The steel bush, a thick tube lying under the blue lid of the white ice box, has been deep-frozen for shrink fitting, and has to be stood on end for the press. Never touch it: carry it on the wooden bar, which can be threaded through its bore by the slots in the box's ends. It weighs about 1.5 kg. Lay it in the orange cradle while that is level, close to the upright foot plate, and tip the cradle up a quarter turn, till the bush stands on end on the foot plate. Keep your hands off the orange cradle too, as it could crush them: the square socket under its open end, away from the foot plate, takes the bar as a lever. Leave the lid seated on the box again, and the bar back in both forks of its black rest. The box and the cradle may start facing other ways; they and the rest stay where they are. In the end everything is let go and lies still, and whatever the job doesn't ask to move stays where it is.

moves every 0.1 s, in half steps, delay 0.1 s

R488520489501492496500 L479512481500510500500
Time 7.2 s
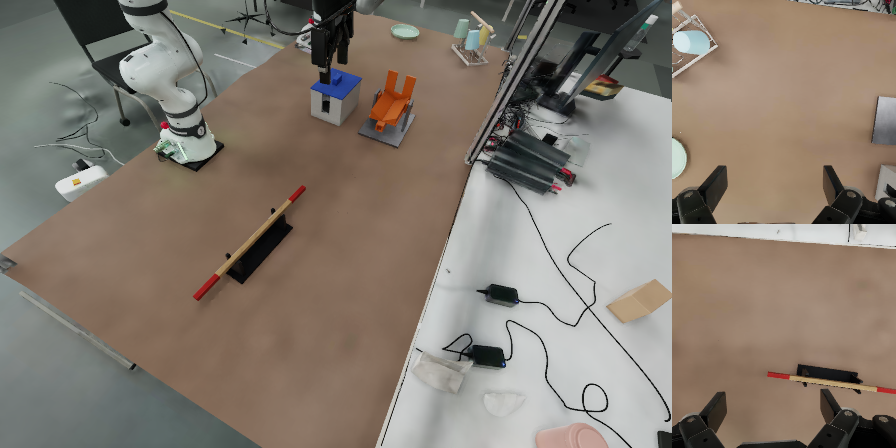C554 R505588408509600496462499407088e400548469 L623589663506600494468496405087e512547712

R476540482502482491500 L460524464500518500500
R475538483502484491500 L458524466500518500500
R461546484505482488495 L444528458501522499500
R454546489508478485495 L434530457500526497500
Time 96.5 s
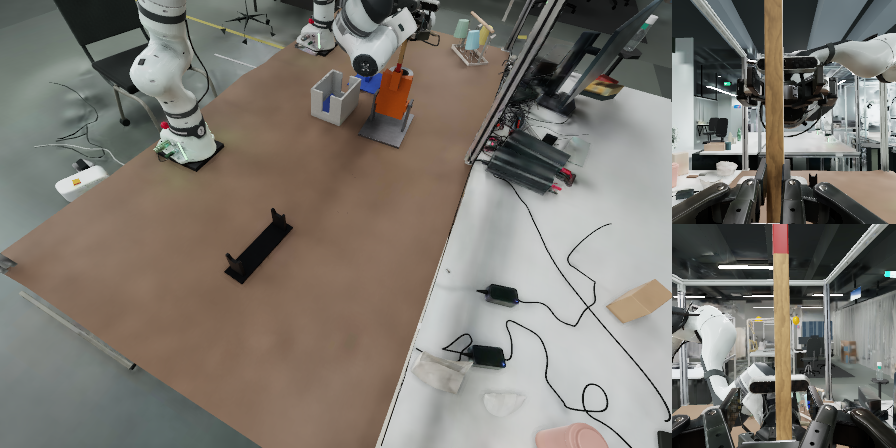C554 R565592535543487589590499456066e423559479 L565614533459482411409499542016e541570685

R526516525
R524514521
R522514520
R522514520
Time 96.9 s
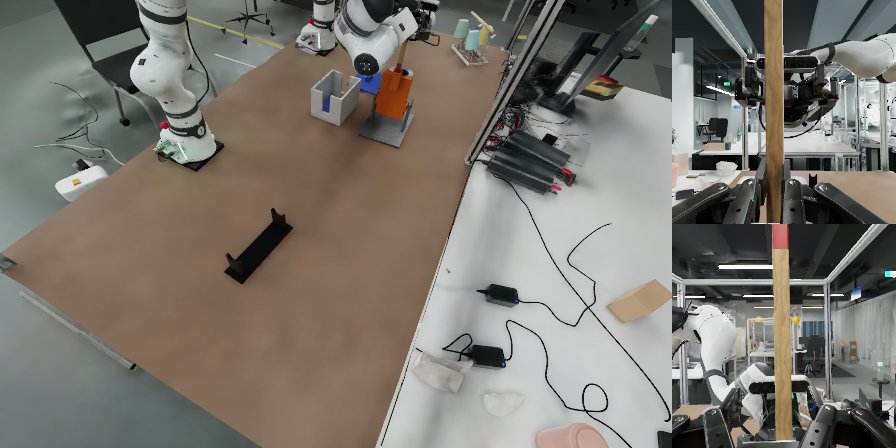C554 R565592536543487589590499456066e424559480 L565614533459482411409499542016e541570685

R522514520
R520512520
R515510513
R507504507
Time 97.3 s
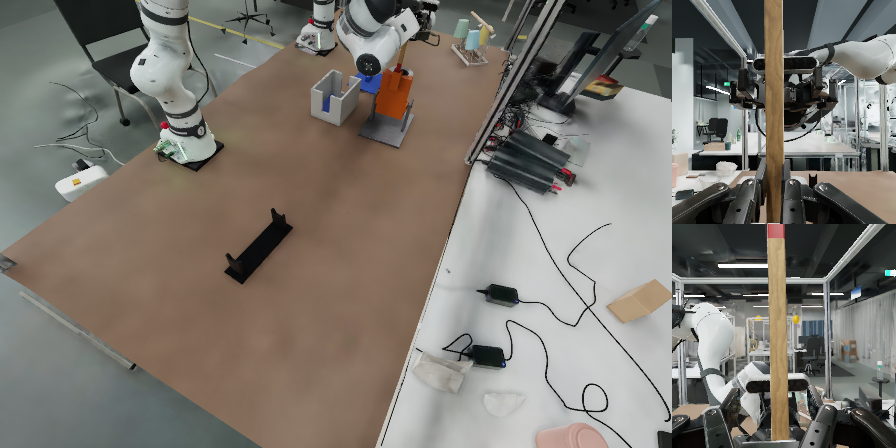C554 R568594538543487589590499456066e426560480 L565614533459482411409499542016e541570685

hold
R497496497 L503502497
R496496496 L503504497
R494498498 L503504497
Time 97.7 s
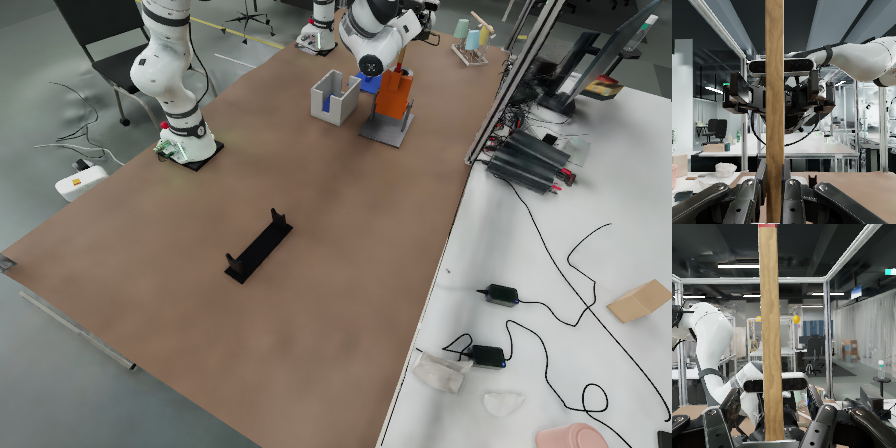C554 R569594539543487589590500457066e427561480 L565614533459481411409500542016e541570685

R494500498 L503504497
R494500498 L501504499
R494500498 L501504499
R494500498
R494500498
R494500498
R494500498
R493502499
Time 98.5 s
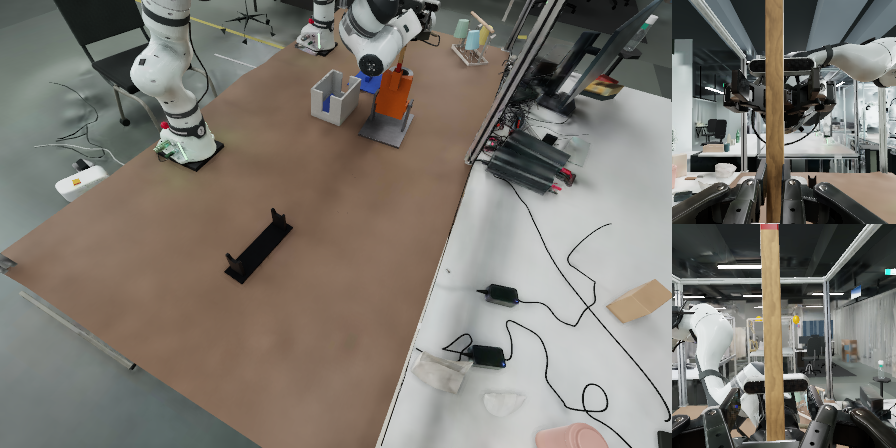C554 R569594539543487589590500457066e427561480 L566614533459481411409499542016e541570685

R493502499
R494504500
R494504500
R497502500
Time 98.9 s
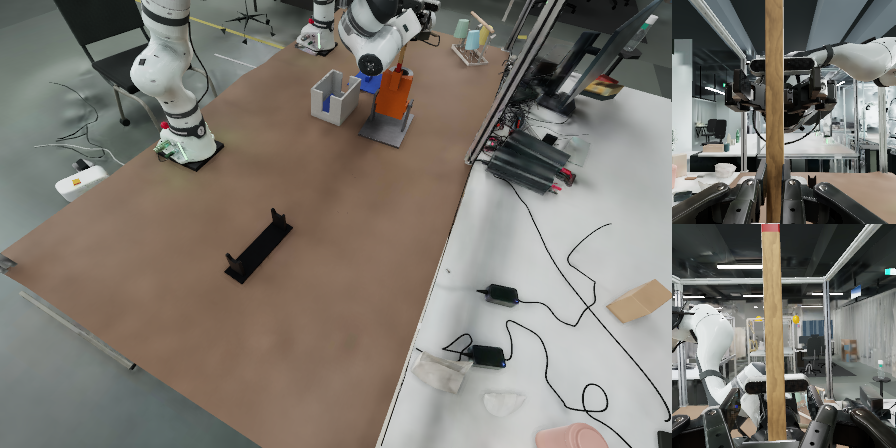C554 R569593539543487589590500456066e427561480 L566614533459481411409499542016e542570685

hold
hold
hold
hold
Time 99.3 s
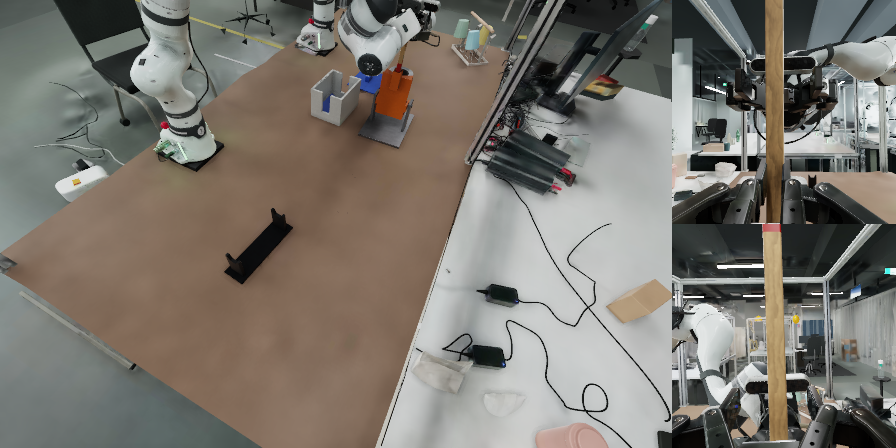C554 R568594539543488589590500457066e426561480 L565614533459482411409499542016e541570685

hold
R500502500500498500460
R501500501500498500460
R501500501500500500460
R501498501500500500460
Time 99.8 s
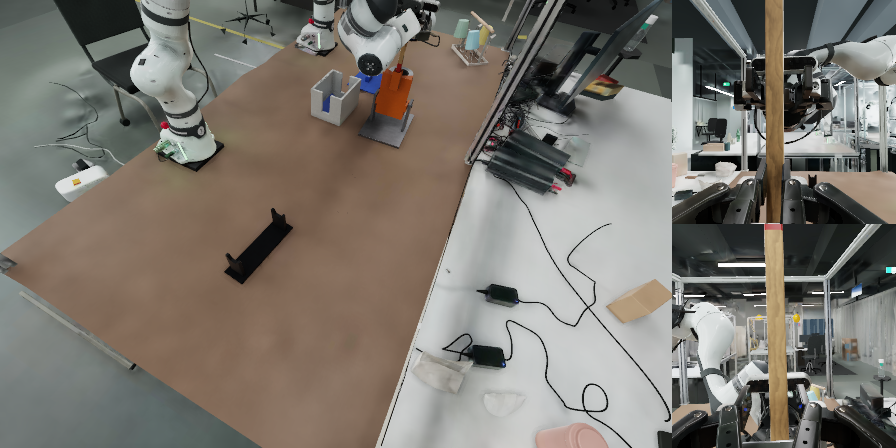C554 R568594539543488590590500457038e426561480 L566614533459482411409499542016e541570685

R501498501500500500470
R500498503501498499477
R499496504501498499483 L504496501
R499496504501498499483 L504496501
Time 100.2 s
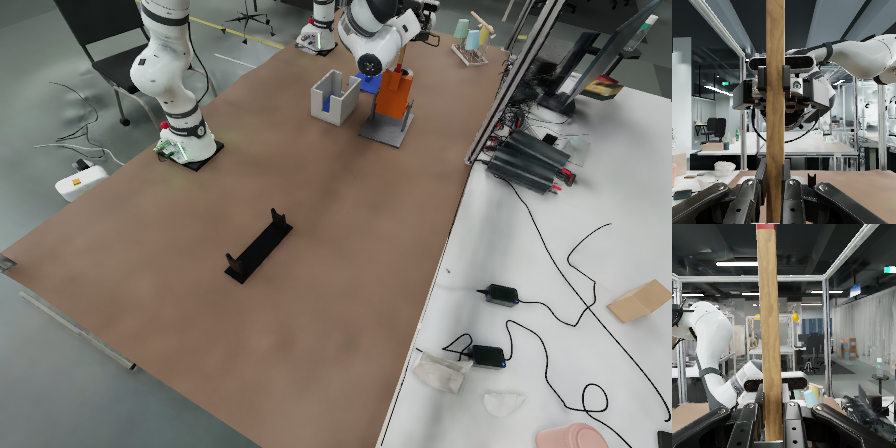C554 R568594538543488589590500456017e426561480 L565614533458482411409500542016e541570685

R499496504501498499483 L504496501
R499498504 L504498501
R499498504 L504498501
R499498504 L503498500
R499498504 L503498500
R499498504 L503498500
R499498504
R499498504
R499498504
R499498504
R499498504
R499498504 L504498501
R499498504
R499498504 L504498501500500500540
R499498504 L504498501500500500540
R499498504 L504498501500500500540
L500500500500500500531
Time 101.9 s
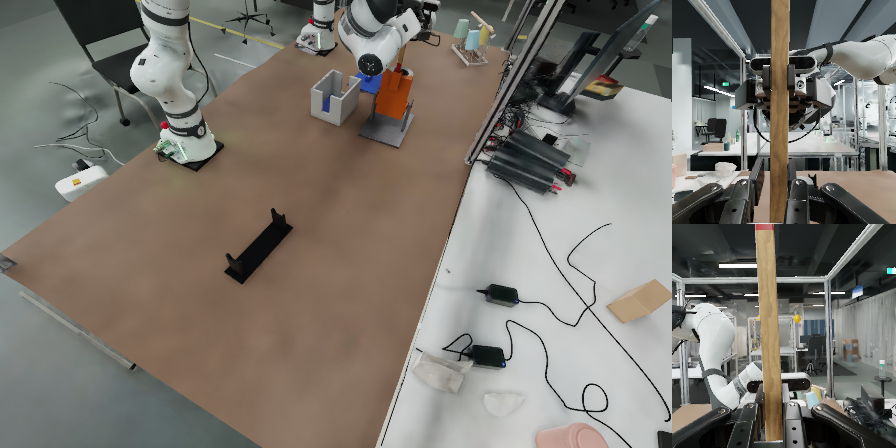C554 R567593539542487590591500458017e426561480 L566614533459482411409500542038e541570685

R507504498 L493502499501500501519
R507504498 L490504499501502501506
R507504498 L490504499
R507504498 L490504499
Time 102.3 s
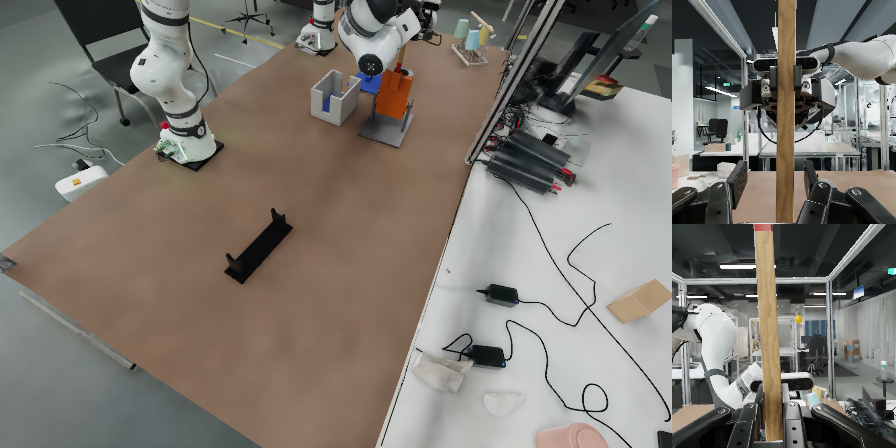C554 R567593539542487590591500458017e426561480 L567614533459482411409500542056e542570685

R507504498 L492504501
R507504498 L494504500
R506502500 L496502502
R506502500
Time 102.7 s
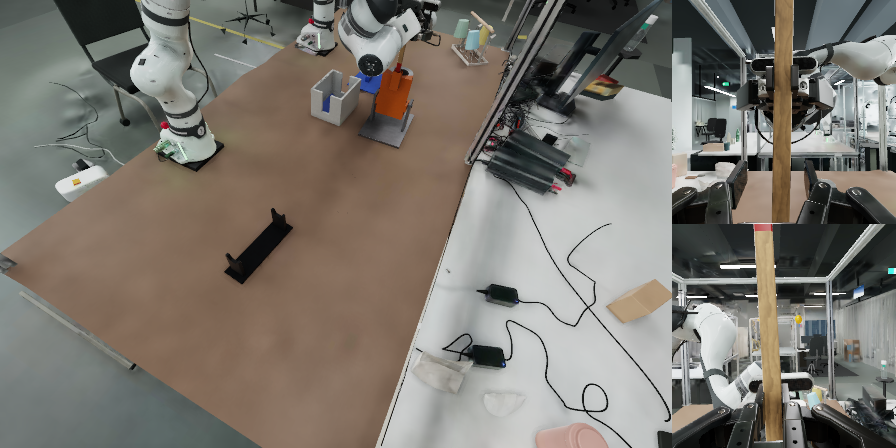C554 R568594539542487590591500458017e426561480 L566614533458482411409500542056e541570685

R504500498
R504500498
R504500498
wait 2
L513506528
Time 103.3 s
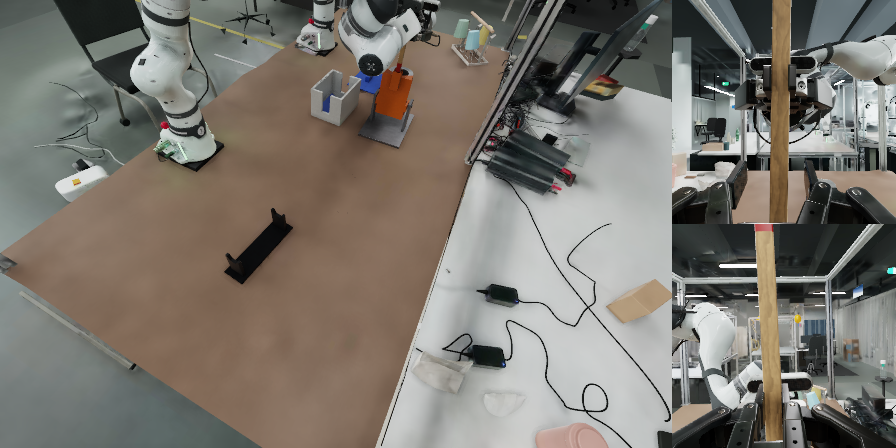C554 R568594539542488590590500457017e427561480 L565614533458482411409499542056e541570685

L526512555
L531516583501500499500
L527516602504500496500
L519516611509502492500
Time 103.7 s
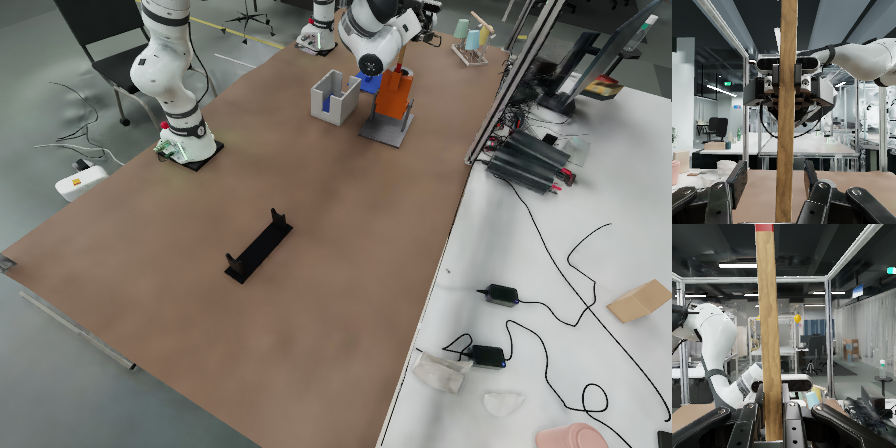C554 R568594539542488590590500457017e427561480 L570616538459481411409498542056e542570687

L505508585508502491500
R500476497 L475504579518502486500
R500452497 L449502575526502483500
R499444499 L443500570529502483500
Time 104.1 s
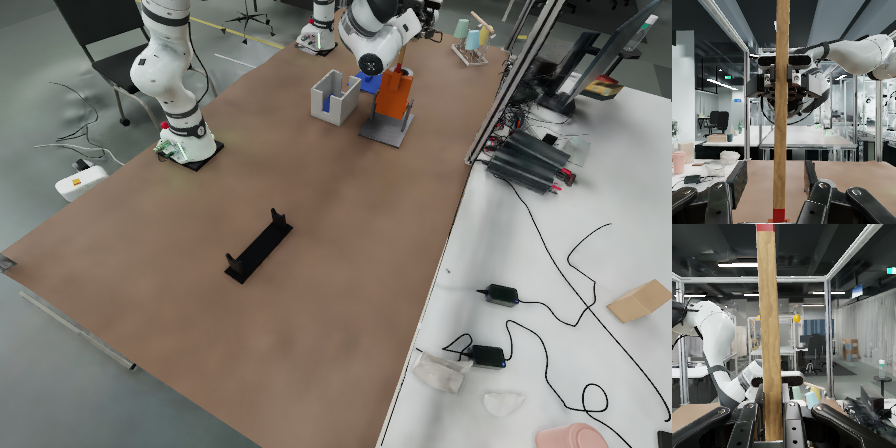C554 R569593539543488590590499457017e427561480 L572619550459487410409498542056e539565693

R496426499 L437500578536500481500
R490412502 L434502583540500479500
R487422502 L445502574536498481500
R483418504 L444504578536498481500
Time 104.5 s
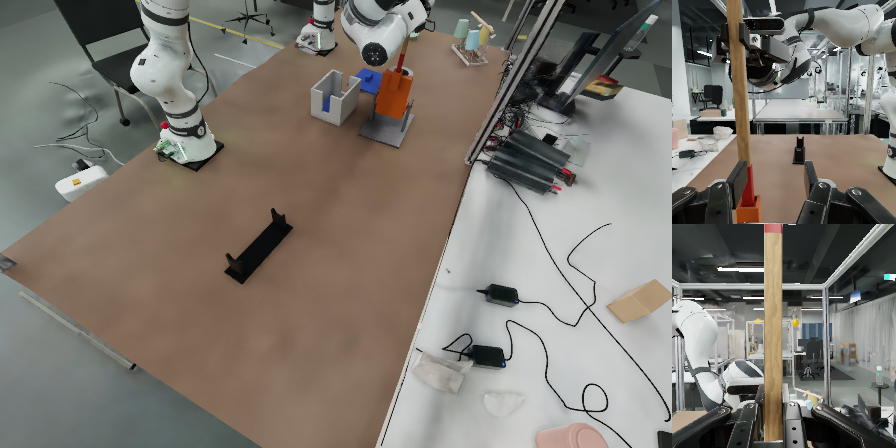C554 R570583538543486589590498456017e426560480 L563620558457504410410499543056e527555697

R482418505498498506490 L441506581537498479500
R482434505496496507490 L450504571532498483500
R471444482488496511490 L453508574533498481500
R461456460480496514490 L454512576537498479500
